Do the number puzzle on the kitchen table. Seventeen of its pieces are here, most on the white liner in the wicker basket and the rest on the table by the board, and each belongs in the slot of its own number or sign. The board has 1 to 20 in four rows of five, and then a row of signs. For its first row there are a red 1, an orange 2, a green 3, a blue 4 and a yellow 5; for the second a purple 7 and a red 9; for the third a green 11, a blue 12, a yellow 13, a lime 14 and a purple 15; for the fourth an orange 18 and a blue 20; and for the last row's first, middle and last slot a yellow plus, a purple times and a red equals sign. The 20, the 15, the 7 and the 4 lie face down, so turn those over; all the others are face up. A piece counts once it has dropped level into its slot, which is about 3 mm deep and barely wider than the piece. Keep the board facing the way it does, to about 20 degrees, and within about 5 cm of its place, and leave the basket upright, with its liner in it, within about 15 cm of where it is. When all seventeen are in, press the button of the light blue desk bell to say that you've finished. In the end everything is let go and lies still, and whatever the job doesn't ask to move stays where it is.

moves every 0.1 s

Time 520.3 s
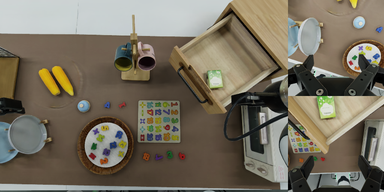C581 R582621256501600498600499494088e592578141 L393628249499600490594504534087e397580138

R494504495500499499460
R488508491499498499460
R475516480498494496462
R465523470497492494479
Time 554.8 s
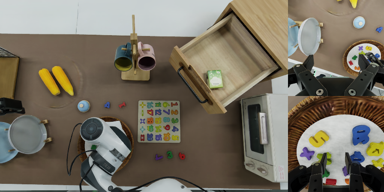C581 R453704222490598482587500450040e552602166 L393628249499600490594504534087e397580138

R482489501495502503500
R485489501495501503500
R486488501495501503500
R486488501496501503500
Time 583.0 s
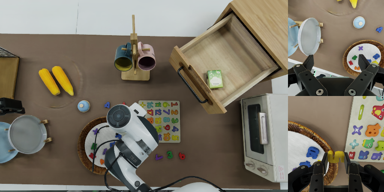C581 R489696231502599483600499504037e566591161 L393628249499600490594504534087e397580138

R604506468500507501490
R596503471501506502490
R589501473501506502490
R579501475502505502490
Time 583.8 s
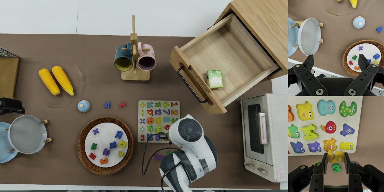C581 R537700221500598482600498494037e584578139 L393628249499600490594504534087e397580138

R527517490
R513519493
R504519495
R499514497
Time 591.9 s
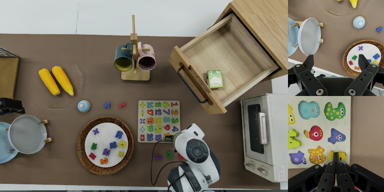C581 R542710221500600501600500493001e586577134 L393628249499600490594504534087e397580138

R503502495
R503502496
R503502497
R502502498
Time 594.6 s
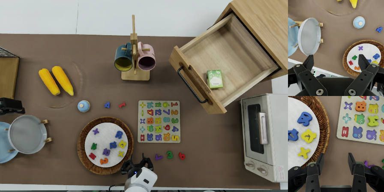C581 R490696201498591542599497512052e579577124 L393628249499600490594504534087e397580138

R411503490511499506500
R416505492509501505500
R423504494507501504500
R428503494506502503500
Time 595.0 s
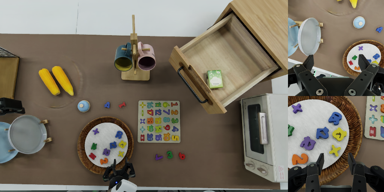C581 R471699196494585552599499513052e571580136 L393628249499600490594504534087e397580138

R436502496505502502500
R442502497504502502500
R450501498503502501500
R457500500503502501500
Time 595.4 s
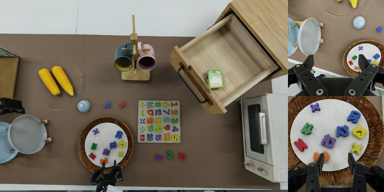C581 R458700193493583556599500513052e563585144 L393628249499600490594504534087e397580138

R465499502
R471498504
R479497506
R483496507
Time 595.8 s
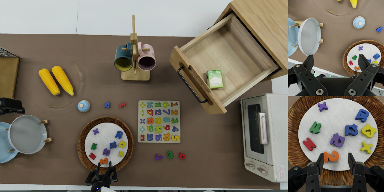C581 R453701192493582556599500513052e560587147 L393628249499600490594504534087e397580138

R486496507
R488495507
R488495506
R489495506
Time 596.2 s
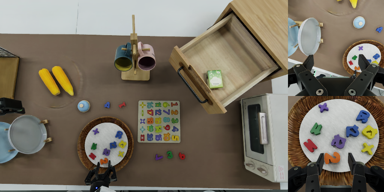C581 R452701193493582557599500512052e559588147 L393628249499600490594504534087e397580138

R490496505
R493498503
R496500502
hold
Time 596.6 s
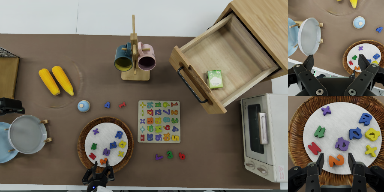C581 R449700194493582557599500511052e557589148 L393628249499600490594504534087e397580138

hold
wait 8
R502503499
R502507499
R502510499
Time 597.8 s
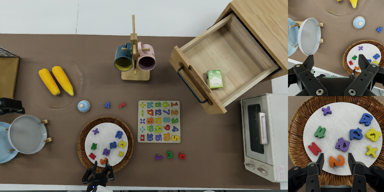C581 R449701194493582557599500512052e557589148 L393628249499600490594504534087e397580138

R502513499
R502514499
R501514498
R501513498
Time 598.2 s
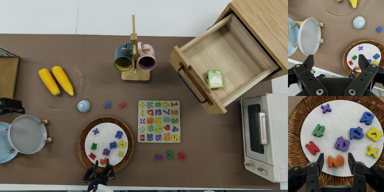C581 R450703195494582558599499513052e556590149 L393628249499600490594504534087e397580138

R500513498
R500511498
R500510498
R500508498
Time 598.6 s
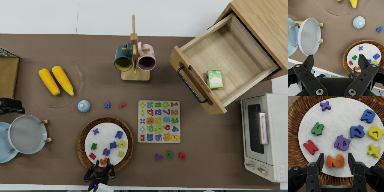C581 R450705194494581558599498513052e555591150 L393628249499600490594504534087e397580138

R499506498
R499505498
R499505498
R499505498
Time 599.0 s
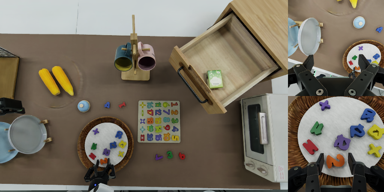C581 R450706194494581558599499512052e555591150 L393628249499600490594504534087e397580138

R499504498
R499502499
hold
hold
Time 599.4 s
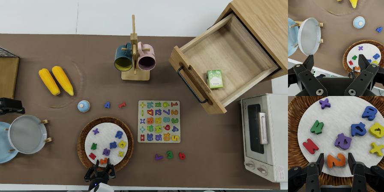C581 R450707194494582557599500511052e555591150 L393628249499600490594504534087e397580138

hold
hold
R501500500500499500460
R501499500500499500460
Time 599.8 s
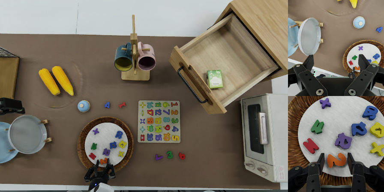C581 R449707194493582557599500512044e555591150 L393628249499600490594504534087e397580138

R501499500500500500460
R501499501500500500463
R501499501500500500463
R501499501500500500463
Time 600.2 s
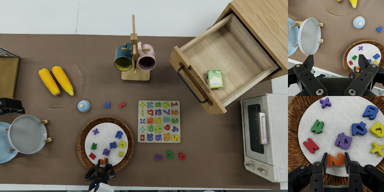C581 R449707194493582557599500512038e555591150 L393628249499600490594504534087e397580138

R501499500
R501499500
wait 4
R501490500
R501482500
R514470507
R527463514499501499490
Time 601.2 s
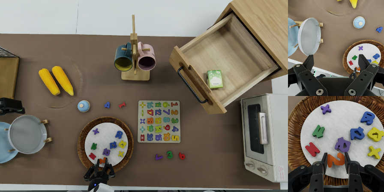C581 R450702196492581558599501511038e558589148 L393628249499600490594504534087e397580138

R549469527499503499490
R566477537499504499490
R578488542499505498490
R583494544499505498490
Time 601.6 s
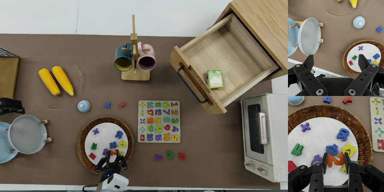C581 R468696209495581558600501507038e568583142 L393628249499600490594504534087e397580138

R583497543499506499490
R582497542499506499490
R580498542499506499490
R577498542499506499490
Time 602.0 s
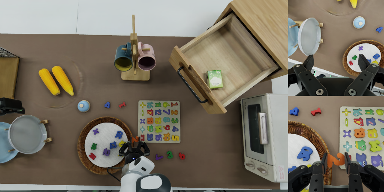C581 R490697222499581558600500501037e576579137 L393628249499600490594504534087e397580138

R575500542499506500490
R573502543499506500490
R568503542500505500490
R563504542501504499490
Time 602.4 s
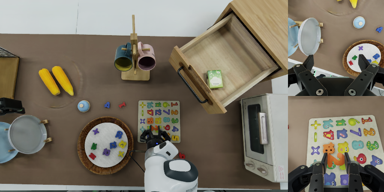C581 R517698237504582557600501491037e582578135 L393628249499600490594504534087e397580138

R556505538
R550505536501501499490
R543506532500501499490
R537507530
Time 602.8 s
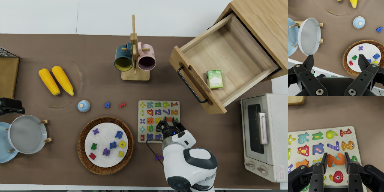C581 R535699246506582557599501487037e585578138 L393628249499600490594504534087e397580138

R529511526
R523515524
R512519518
R503521515
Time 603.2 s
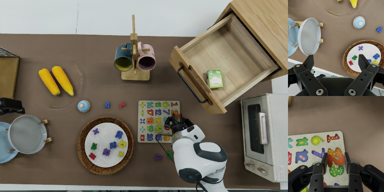C581 R544703250507582557599500488037e586578141 L393628249499600490594504534087e397580138

R495518513
R492514513
R492510513
R492508513
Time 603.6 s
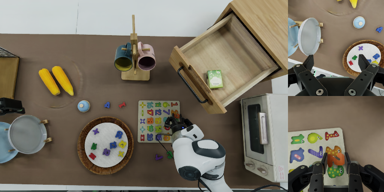C581 R544706250506582556599500488037e586579144 L393628249499600490594504534087e397580138

R493505513
R493504513
R493503513
R494502513
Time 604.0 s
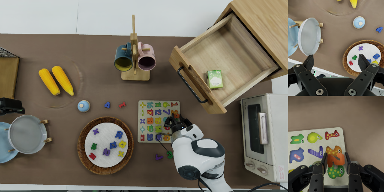C581 R544707250506582556599500488037e586579145 L393628249499600490594504534087e397580138

R494502512
R494502512
R494503511
R496503508
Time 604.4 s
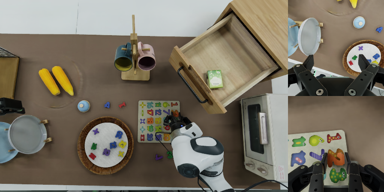C581 R543707252506582557599501489037e586580147 L393628249499600490594504534087e397580138

R498502504
hold
hold
R501498499
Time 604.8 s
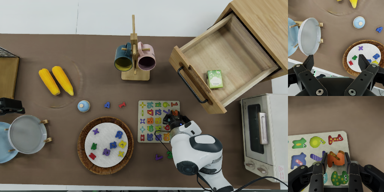C581 R542708254505582557599501489037e586580149 L393628249499600490594504534087e397580138

R501498499
R501498499
R501498499
R502498499
R502498499
R502498499
R502498499
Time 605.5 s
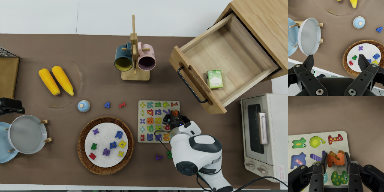C581 R542708254506582557599501489037e586580149 L393628249499600490594504534087e397580138

R501498499
R502499501501502500490
R503501503500503500490
R502503503
R501503503
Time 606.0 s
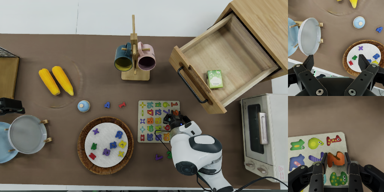C581 R543708254508582557599500487037e586580148 L393628249499600490594504534087e397580138

R500504503
R499504503
R498505503
R498505503
R498505503
R498505503
R498505503
R498506503
